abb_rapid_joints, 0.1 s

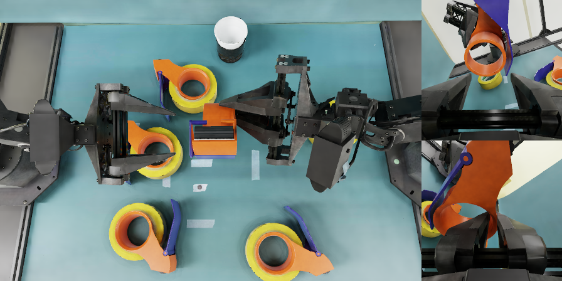R joints 1 -13 42 29 -23 -74, 28 -16 283, 16 98 -15, 67 0 75, 6. L joints -2 -20 62 0 -41 19, -3 84 253, -1 -100 -1, -94 1 -33, 55. Camera -135 -4 679, 28 4 -96, 1 -100 -4
T_ROB_R: MoveAbsJ [0.6,-13.2,42.4,29.3,-23.2,-74.3], vmax, fine, tool0;
T_ROB_R: g_MoveTo 6.1;
T_ROB_L: MoveAbsJ [-1.6,-19.8,61.8,0.3,-41.5,19.0], vmax, fine, tool0;
T_ROB_L: g_MoveTo 55.2;

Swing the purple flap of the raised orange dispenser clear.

T_ROB_R: MoveAbsJ [1.0,-12.0,41.1,29.0,-24.0,-72.9], vmax, fine, tool0;
T_ROB_R: g_MoveTo 0.0;
T_ROB_L: MoveAbsJ [-1.4,-19.8,61.8,0.8,-42.1,18.9], vmax, fine, tool0;
T_ROB_L: g_MoveTo 55.4;
